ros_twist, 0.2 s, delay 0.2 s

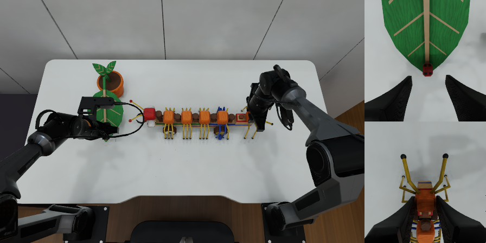R 323 -254 113, 1 -1 -100, -100 2 -1, 35. L 272 269 100, 22 -2 -98, -4 -100 1, 55. Camera -1 -1 854, 38 -1 -93, -2 -100 1

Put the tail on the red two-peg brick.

right_twist: {linear: {x: 0.006, y: 0.000, z: 0.011}, angular: {x: -0.04, y: -0.04, z: 0.01}}
right_gripper: {position: 0.000}
left_twist: {linear: {x: 0.000, y: 0.000, z: 0.000}, angular: {x: 0.00, y: 0.00, z: 0.00}}
left_gripper: {position: 0.055}
